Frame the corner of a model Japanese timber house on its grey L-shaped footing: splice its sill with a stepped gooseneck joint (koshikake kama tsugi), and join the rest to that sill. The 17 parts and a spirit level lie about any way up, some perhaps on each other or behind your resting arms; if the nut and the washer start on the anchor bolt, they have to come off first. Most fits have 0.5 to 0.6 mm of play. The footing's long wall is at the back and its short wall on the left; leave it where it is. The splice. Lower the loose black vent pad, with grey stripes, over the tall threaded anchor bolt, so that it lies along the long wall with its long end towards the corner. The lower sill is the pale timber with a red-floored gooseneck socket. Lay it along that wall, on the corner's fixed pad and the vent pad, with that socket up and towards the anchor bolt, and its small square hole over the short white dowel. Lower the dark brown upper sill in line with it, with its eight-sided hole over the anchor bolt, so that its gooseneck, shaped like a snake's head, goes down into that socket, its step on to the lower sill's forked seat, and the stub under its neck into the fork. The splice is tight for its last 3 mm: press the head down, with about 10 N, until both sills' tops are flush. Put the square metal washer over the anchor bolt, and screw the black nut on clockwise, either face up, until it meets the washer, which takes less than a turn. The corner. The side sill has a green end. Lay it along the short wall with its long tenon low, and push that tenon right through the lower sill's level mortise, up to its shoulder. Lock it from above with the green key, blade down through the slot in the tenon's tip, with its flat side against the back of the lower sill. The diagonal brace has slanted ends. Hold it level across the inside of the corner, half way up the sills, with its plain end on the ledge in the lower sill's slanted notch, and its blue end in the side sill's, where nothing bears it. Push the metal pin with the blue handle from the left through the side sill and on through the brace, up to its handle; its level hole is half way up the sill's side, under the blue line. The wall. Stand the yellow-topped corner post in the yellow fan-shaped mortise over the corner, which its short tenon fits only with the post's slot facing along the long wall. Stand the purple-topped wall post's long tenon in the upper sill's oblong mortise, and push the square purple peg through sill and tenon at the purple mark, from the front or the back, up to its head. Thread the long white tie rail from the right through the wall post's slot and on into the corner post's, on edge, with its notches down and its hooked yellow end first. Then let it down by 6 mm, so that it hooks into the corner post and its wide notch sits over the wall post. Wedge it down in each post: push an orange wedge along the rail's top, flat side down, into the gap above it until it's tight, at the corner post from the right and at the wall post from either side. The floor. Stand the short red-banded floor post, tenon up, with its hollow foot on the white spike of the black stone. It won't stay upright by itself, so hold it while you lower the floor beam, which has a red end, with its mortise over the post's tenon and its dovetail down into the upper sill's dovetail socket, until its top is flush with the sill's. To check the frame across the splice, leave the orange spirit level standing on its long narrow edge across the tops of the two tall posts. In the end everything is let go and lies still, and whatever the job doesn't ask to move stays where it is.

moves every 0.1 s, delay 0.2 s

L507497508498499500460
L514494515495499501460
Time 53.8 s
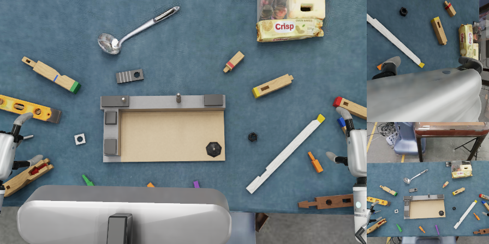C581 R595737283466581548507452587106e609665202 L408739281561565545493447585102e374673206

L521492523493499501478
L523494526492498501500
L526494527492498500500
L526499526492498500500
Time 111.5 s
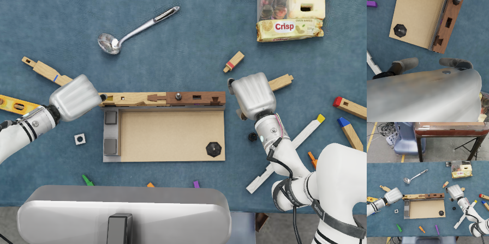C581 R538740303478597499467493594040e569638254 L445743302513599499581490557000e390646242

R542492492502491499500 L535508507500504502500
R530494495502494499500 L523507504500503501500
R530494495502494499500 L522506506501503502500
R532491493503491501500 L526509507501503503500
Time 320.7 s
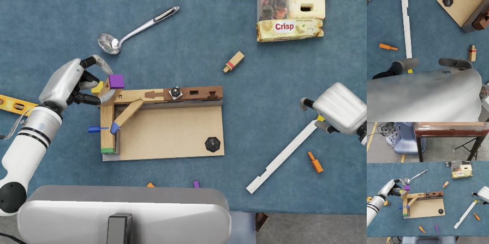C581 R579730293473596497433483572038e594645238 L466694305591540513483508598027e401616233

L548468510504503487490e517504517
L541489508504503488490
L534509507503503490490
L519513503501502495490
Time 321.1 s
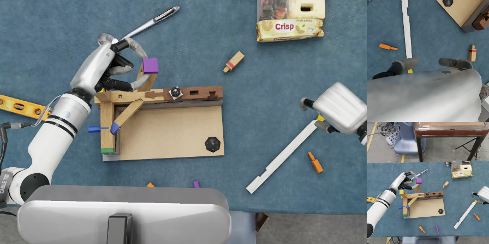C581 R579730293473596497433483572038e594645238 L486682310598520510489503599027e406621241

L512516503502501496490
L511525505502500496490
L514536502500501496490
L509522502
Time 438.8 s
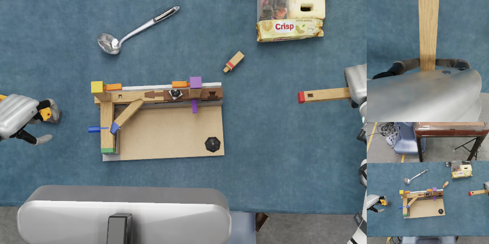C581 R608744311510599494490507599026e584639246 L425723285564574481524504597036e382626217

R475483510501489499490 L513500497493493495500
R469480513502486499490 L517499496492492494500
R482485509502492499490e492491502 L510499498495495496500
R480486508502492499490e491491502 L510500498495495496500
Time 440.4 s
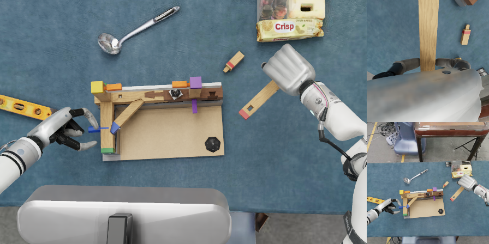C581 R557728315515599508428505569026e573626246 L451725281591539489492544590036e389625228

R465490494503486501490 L518504495491492493500
R466490493504486501490 L518505495491492493500
R466491492504486501490 L518505495492493493500
R464493491503486502490 L518505495491492493500
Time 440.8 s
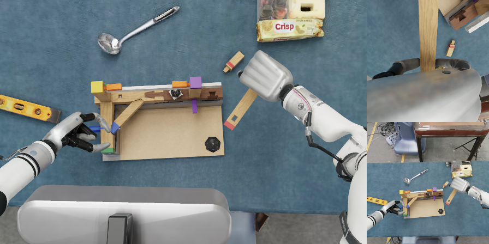C581 R545726312513598512417503556026e571625247 L457726279595531495487554583036e392625233

R464494492503486502490 L517505495491492494500
R465501488503486501490 L517505495491492494500
R466505485503486501490 L518506495491492493500
R467507482502487502490 L518506494491493494500
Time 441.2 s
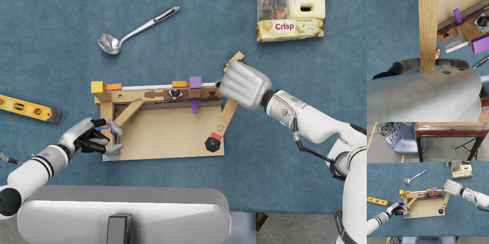C581 R531724307509598520407501537026e569626248 L465728278598520504483566573036e396628239

R469510482503487503490 L518505494492493494500
R470512481503487503490 L518506495492492494500
R471515479502487502490 L518507495491492493500
R481508488502492502490 L511504496495496496500
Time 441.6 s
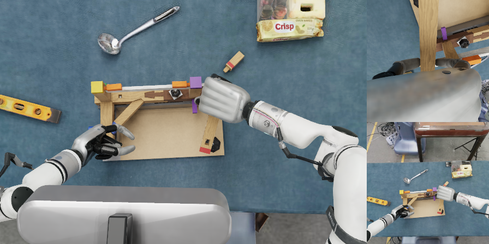C581 R521728301504597524402499522026e568629250 L471730277598513512482574565036e398631243

R481508488502492502490 L510506497495496496500
R476510485503489502490 L514509498493493495500
R470514480502486503490 L518511495491492493500
R482508489501492502490 L511506497495495496500
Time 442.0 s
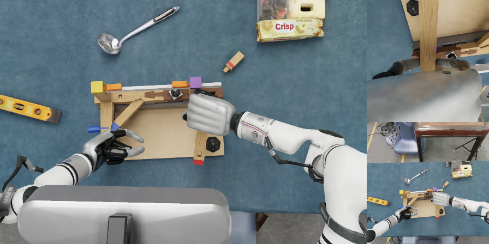C581 R511733293498596527400497505026e566634254 L477733275598507520483582554036e400637247

R488504493501495502490 L513509497494494495500
R489502495502496502490 L517512497491492493500
R490503494501496502490 L516512494492493494500
R493502497 L512509497494494496500
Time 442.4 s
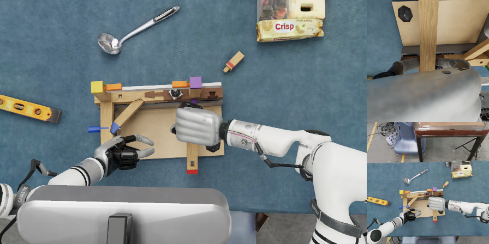C581 R505737289494596529400495495026e564639256 L483737274596501529486588544036e403644251

R494500498501498501490 L511508498494494496500
R495500499 L510507498495495496500
R496500499 L508506498496496497500
R496500499500498501490 L506505499496497497500
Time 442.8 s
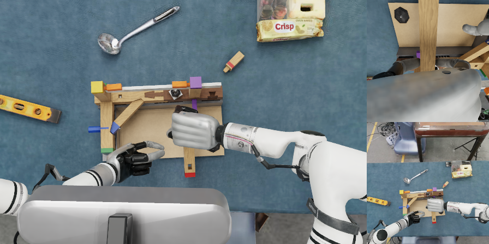C581 R504738288493596529400495493026e564640256 L488740273593498535488592537036e404650253

R496499499 L504503500497498498500
R496499499 L503503499497497498500
R496499499 L505504498497497498500
R497499499 L505504498498498498500
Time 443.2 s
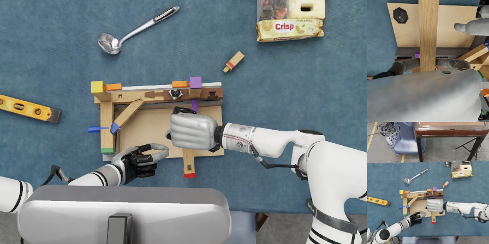C581 R503738287493596529401495491026e563641256 L490742273592497539489594533036e405653254

R497499500 L503502500498498499500
R498499500 L501501500
R498499500 L501501500
R498499500
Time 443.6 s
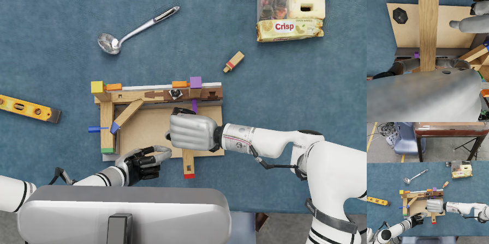C581 R503738287493596529401495491026e563641257 L491743272591496542490595530036e405656254

hold
hold
hold
hold
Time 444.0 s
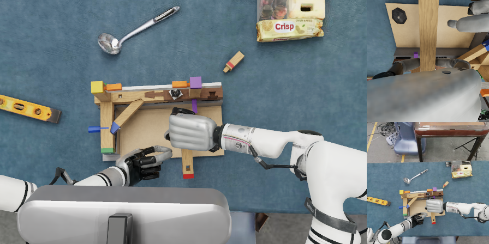C581 R502738287492595529401494491026e563641257 L492743272591496542491595529037e406656254

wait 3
L507500503500501499500
L513500506499502498500
L514499505499503498500
L511499503
L510499502
L510499501
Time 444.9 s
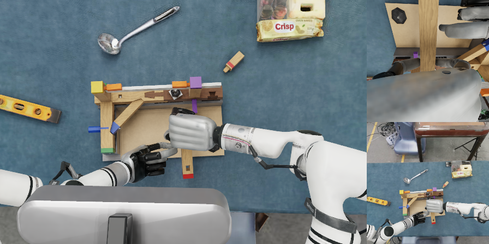C581 R502738287492595529401494491026e563641257 L495743274591495541493595529037e408656255

L509499501
L508499502
L507499502
L505499501500500500493
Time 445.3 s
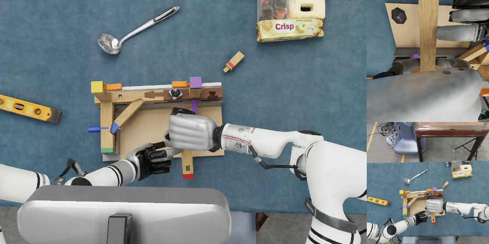C581 R502738287492595529401494491026e563641257 L499743275591495540493595529037e411656257

L504499500500500500493
L502500500500500500489
L502500500500500500491
L501500500500500500474
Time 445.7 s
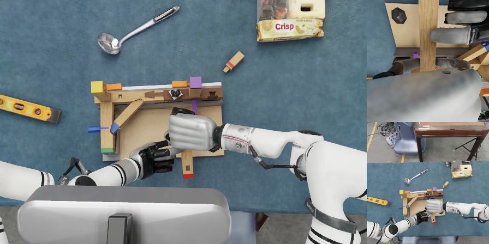C581 R502738287492595529401494491026e563641257 L500743276591495540493595529033e413655257

L501500500500500500477
L500500500500500500480
L500500500500500500480
L500500500500500500480
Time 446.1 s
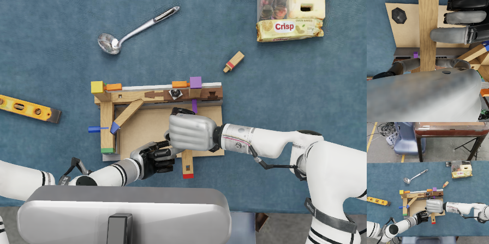C581 R502738287492595529401494491026e563641257 L501743276591495540493595529025e413655257

hold
hold
hold
hold
R500500500500500500514
R500500500500500500505
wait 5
R500499500500500500515
R500498499500500500515
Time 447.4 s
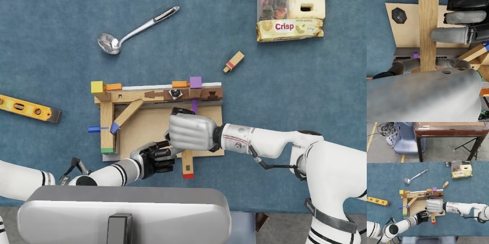C581 R502738287492595529401494491027e563641257 L501743276591495540493595529025e413655257

R501493498500500500508
R503489498
R504477496
R505468493
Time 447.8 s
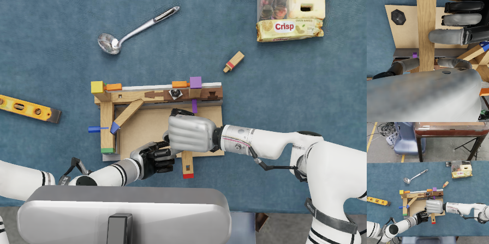C581 R502736286491596528401493491034e563639256 L501743276591495540493595529025e413655257

R505478497
R505493501
R505500501
R504500502
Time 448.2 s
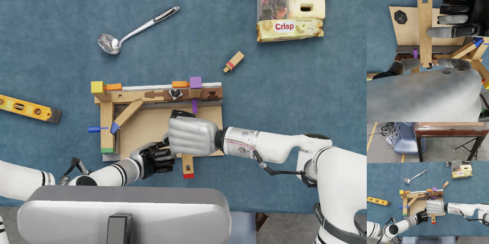C581 R502728283490595528401493490034e564632253 L501743276591495540493595529025e413655257

R504500502
R504500502
R503500502
R502500501
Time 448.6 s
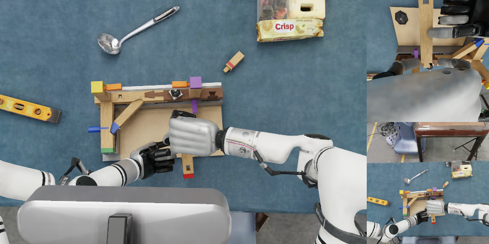C581 R503728284491595528401493491034e564631253 L501743276591495540493595529025e413655257

hold
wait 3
R502496508501502499508 L495499500502502502490
R505492516502505499508 L490499500504504504490
R507487526502508499506 L483498501506505506490
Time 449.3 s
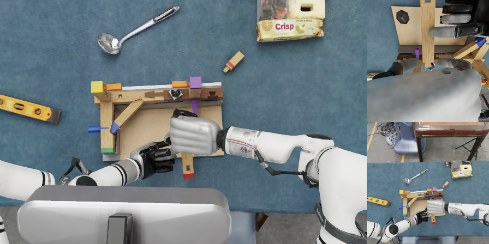C581 R504728284492595529401494491035e564631253 L500743276592495540493595529025e413655257

R509485530502510499500 L480498501507507507490
R509484532503510499500 L479498502507507507490
R510488532502511499500 L478497501507506507490
R510492535503511499500 L478497499508507507490
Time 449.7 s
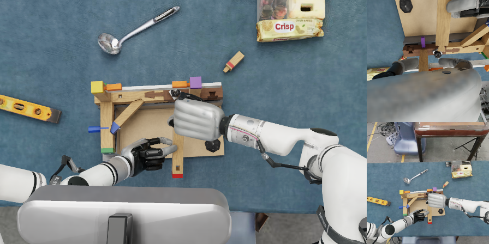C581 R507723294497595532400496502038e564627251 L494742276595500531488592538025e411650256

R511494535503511499500 L477498501508507507490
R511501534502512499500 L476498502508506508490
R511507532501513499500 L476498501508507508490
R511512530500513500500 L476497501508507507490
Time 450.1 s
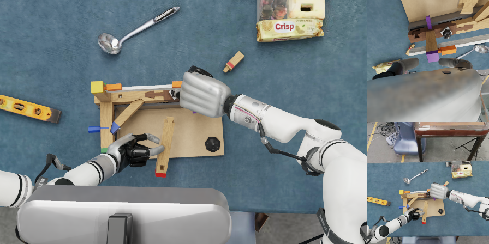C581 R512720308505593536402498518038e563626250 L486741276597506521483585550025e408645254

R506509517500507500500 L485498501504503504490
R507512516499507500500 L485499500504504505490
R510517521499511501500 L481498500507507507490
R513519524500513501500 L477498502508507507490
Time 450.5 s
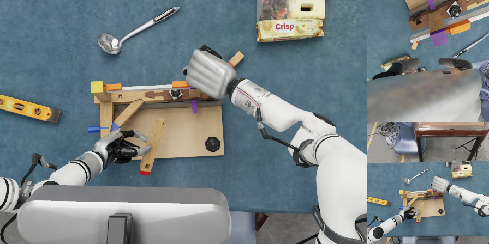C581 R517723320511593536406498534038e562630253 L478740276598514513481578560025e405640251

R512523521499513502500 L477498502507507507490
R513527519498513502500 L476498502508507507490
R513528516498513502500 L477497502507507507490
R511529513498512503500 L477498501507507507490
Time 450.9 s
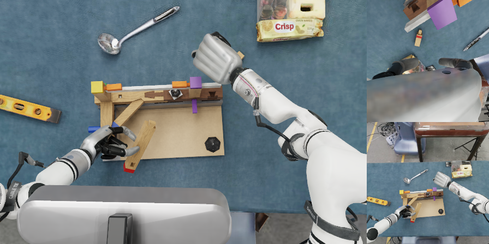C581 R523730330517593533414497551038e561637256 L470739277597523503481568571025e401637248

R511532511497512503500 L478497502508507507490
R511534510497511502500 L478498501507507507490
R508536507497510503500 L478498502507507507490
R507538504497509503500 L477498501507507507490
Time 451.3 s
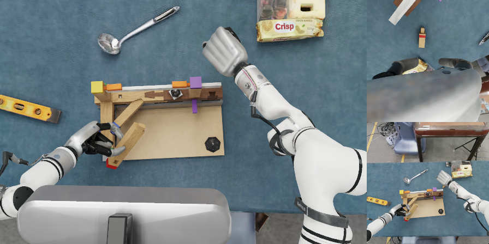C581 R529741336520594528424496565038e559647259 L462737277594533496483558579025e397634244

R508540502497509503500 L477498502508507507490
R503525500499506502500 L485499501505504504490
R502526499499505502500 L485499502505504504490
R503532502498506503500 L481498503506506506490
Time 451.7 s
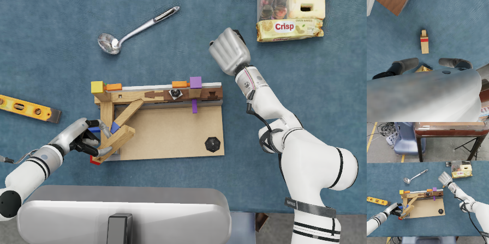C581 R533753338520595524432496573038e558658260 L455737277591541490486550585025e394631240

R506539499497507503500 L478497504507507507490
R503529499498506502500 L475497504509509508490
R500521499498504502500 L471497504511511509490
R498514499499502502500 L469496505512512510490
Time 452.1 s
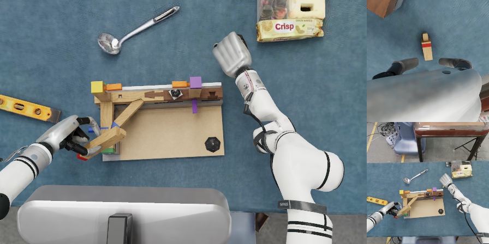C581 R536765339520596520439496579038e557668259 L447736278585551485493539592025e390630234

R499512498499502501500 L469496504512513510490
R497509497 L469496505512513510490
R497507497 L468497504511512511490e493497486
R497506497 L469497504511512511490e495497489
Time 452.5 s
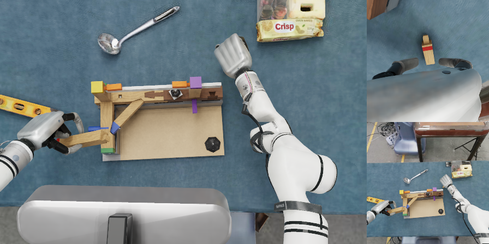C581 R537768340519596519442496581038e556673258 L437734280575564481504525597025e386629228

R497505497 L469496504512512510490
R496504497 L468497504512512510490
R496504497 L469496504512512510490
R496504497 L469496504512512510490
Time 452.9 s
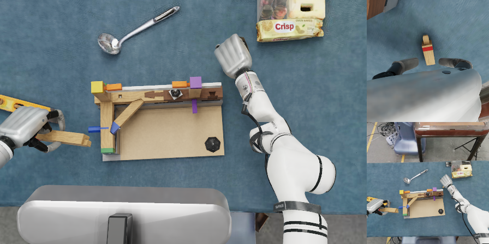C581 R537768340519596519442496581038e556674258 L425733281561577480519511598025e383628223

R497503498 L470496504511512510490
R499501499 L470497504511513509490
L471497504511513509490
L483499500506507505490
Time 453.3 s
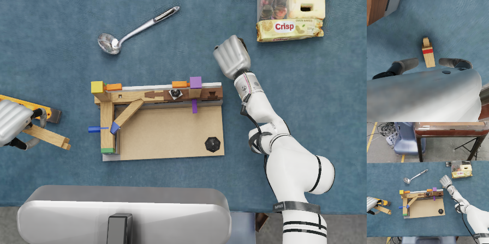C581 R536769339519596518442496581038e556674258 L413731283545588484536498593025e382629221

L487499502506507504490
L485499505508509505490
L484500505507507504490
L490500504506507502490
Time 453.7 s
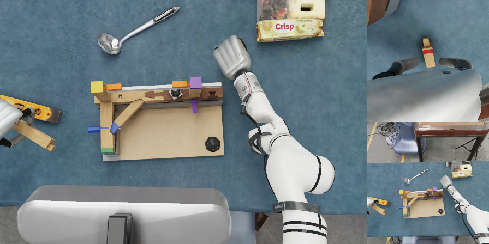C581 R536769339519596518442496581038e556674258 L405730285535593489549492587025e381632220

L493500505506507502490
L494500505505505501490
L495500505504504501490
L496500504504504501490
